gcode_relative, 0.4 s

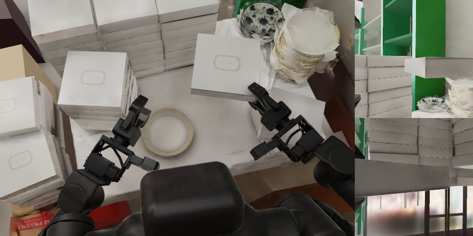R 386 -242 313, 86 51 -1, 0 1 100, 43. L 381 69 321, 81 -59 3, 2 -2 -100, 80. Camera 21 22 1103, 36 -4 -93, -12 -99 0

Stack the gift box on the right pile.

T1 G91 G1 X-52.9 Y-38.6 Z-23.4 A0.2 B-0.1 C-19.6 S22.3
T2 G91 G1 X-11.5 Y100.8 Z-24.0 A0.1 B0.2 C0.1 S79.8
